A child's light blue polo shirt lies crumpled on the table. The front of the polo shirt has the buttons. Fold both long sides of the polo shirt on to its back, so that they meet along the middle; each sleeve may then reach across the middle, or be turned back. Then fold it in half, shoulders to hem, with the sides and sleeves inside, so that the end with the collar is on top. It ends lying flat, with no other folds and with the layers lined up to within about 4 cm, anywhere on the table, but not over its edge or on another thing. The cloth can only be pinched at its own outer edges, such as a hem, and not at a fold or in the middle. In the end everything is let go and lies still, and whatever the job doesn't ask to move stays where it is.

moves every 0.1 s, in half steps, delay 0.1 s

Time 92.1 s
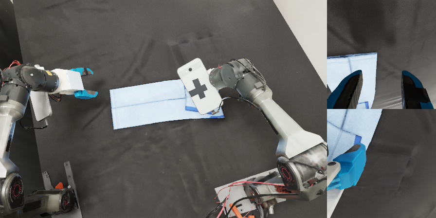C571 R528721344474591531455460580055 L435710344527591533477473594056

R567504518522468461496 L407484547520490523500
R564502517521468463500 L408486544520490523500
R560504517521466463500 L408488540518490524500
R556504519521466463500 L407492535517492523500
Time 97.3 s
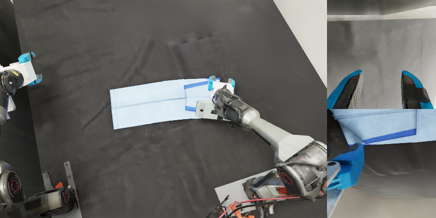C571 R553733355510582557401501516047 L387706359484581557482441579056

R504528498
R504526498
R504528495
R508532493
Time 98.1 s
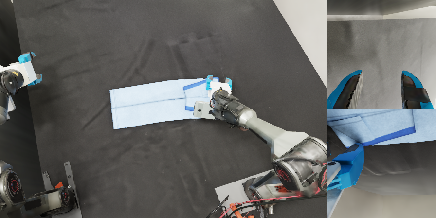C571 R551735357508580559401498516047 L387706359484581557482441579056

R504504498
R503506496
R503506496
R503506496
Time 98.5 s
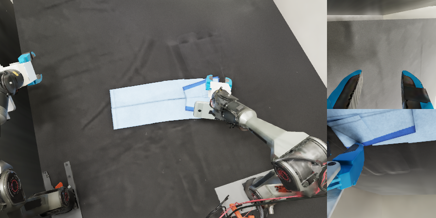C571 R551735357508580560401498515047 L387706359484581557482441579056

R504506498
R504506498
R504504498
R510500490496502497500
R515496485493504495500
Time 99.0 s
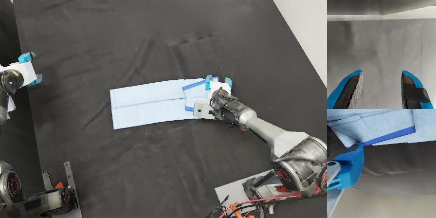C571 R551735357507580559401498515047 L387706359484581557482441579056

R517494481493504495500
R519490480492504493500
R516490484494504494500
R515494490497502495494
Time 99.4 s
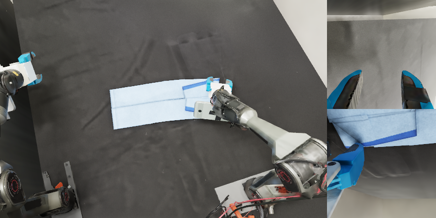C571 R552734355509582556401500516047 L387706359484581557482441579056

R511498494501502497494
R508500498501502497488
R508504498501502497488
R510506497501500497488
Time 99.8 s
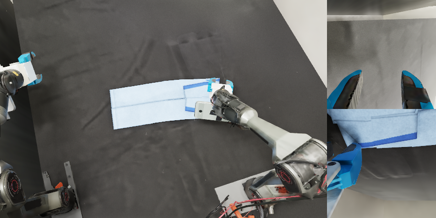C571 R553734354510583555401501517034 L387706359484581557482441579056

R511506499501500497489
R508506498501500497488
R507504501501500497488
R507502501502500499490
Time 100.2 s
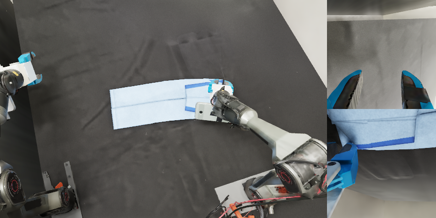C571 R553735354511583555401502517016 L387706359484581557482441579056

R506502499500500500492
R504502500500500500493
R507500501502502499495
R506500499500502500495
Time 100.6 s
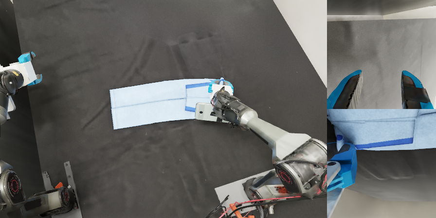C571 R554735354511583555401502516012 L387706359484581557482441579056

R504500500500502500504
R504500500
R504500500
hold
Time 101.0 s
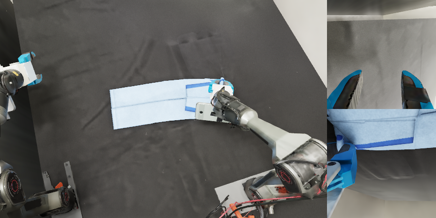C571 R554735354511583555401502517012 L387706359484581557482441579056

hold
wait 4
R492478498509494491500
R483456498517490481500
R478436498525486475500
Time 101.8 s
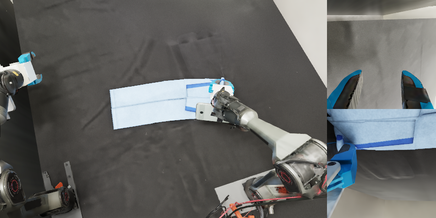C571 R554734354512582557401504516012 L387706359484581557482441579056

R476424502528486473500
R470426503528482476500
R463430500526480481500
R453440498521474488500
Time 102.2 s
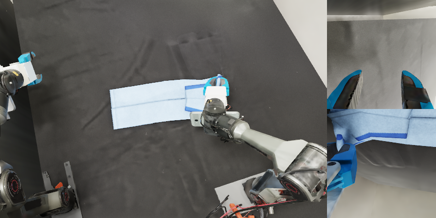C571 R548725353516572568401515507012 L387706359484581557482441579056

R452450499516474496500
R453458498512476498500
R466470500509482500500
R464476501507482501500
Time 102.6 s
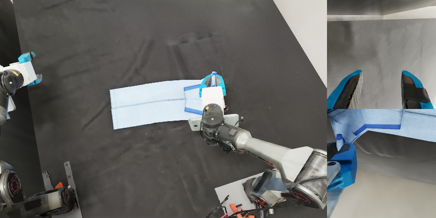C571 R543719352510566574402518497012 L387706359484581557482441579056

R463478500507482501500
R462478501507482501500
R466478500506484499500
R466478500505484502500
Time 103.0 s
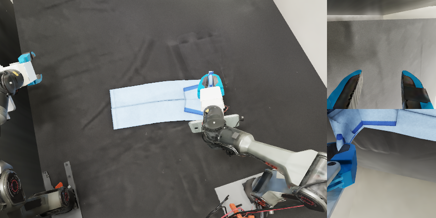C571 R540717352505565576402518491012 L387706359484581557482441579056

R468480500505486502500
R468480500505486502500
R470482500504488500500
R475484500504490500500
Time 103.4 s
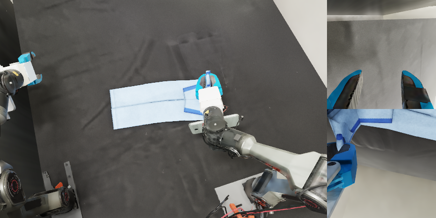C571 R537716352501564577403518487012 L387706359484581557482441579056

R479486500504492500500
R480486502504492500500
R483486502503494501500
R485486502503494501500
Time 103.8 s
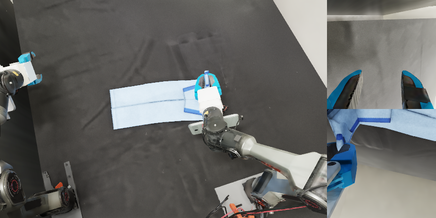C571 R536716351500563577403519485012 L387706359484581557482441579056

R483486502504494503500
R485488502
R489492501
R496496500
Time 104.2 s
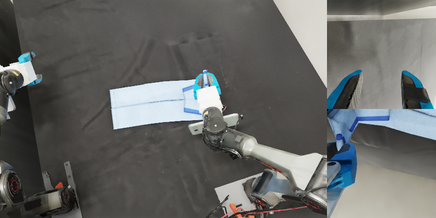C571 R535715352498563578403519483012 L387706359484581557482441579056

hold
hold
hold
hold
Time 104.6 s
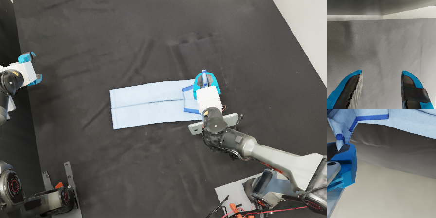C571 R535714352498562578403519482012 L387706359484581557482441579056

hold
R483470498499498498500
R466442496
R451420495
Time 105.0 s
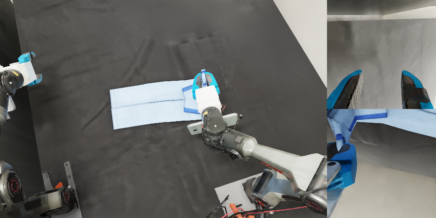C571 R532712352496562578403518481012 L387706359484581557482441579056

R451418490499500498500
R450422489
R449428487497504495500
R448434488494504501500
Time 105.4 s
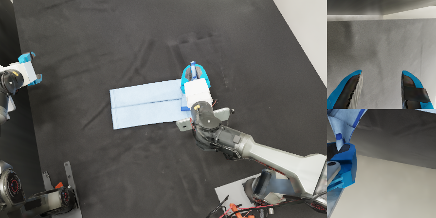C571 R522696351494561579403516480012 L387706359484581557482441579056

R446438489493506508500
R443436488491504521500
R443436488490504528500
R436440487490502531500
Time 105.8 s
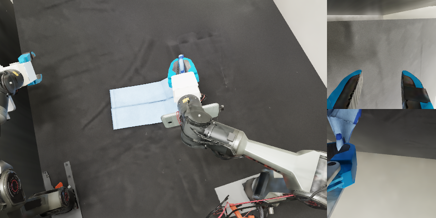C571 R511683349490561578402506482012 L387706359484581557482441579056

R430448486488502532500
R422464486488500527500
R416478485489498526500
R432494489492498518500
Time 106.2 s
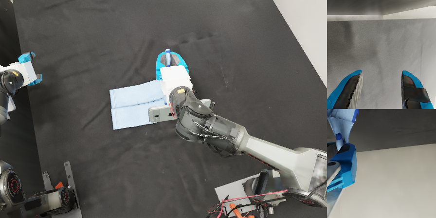C571 R500673348479562576402487483012 L387706359484581557482441579056

R440514490495502512500
R438528491496504509500
R447556495498508501500
R458574498502510492500
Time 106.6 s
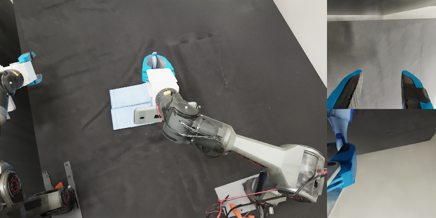C571 R491675345476563574403480485012 L387706359484581557482441579056

R473564501503508489500
R470568500503504489500
R465570499501502490500
R470558500501500493500
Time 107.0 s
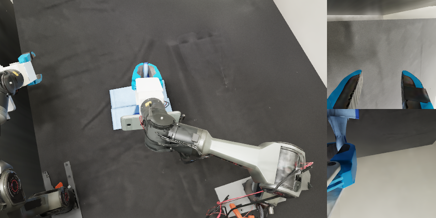C571 R484685344480562576402483488012 L387706359484581557482441579056

R451550498500494488500
R434542496502488483500
R439532497501488486500
R452546499502496495500
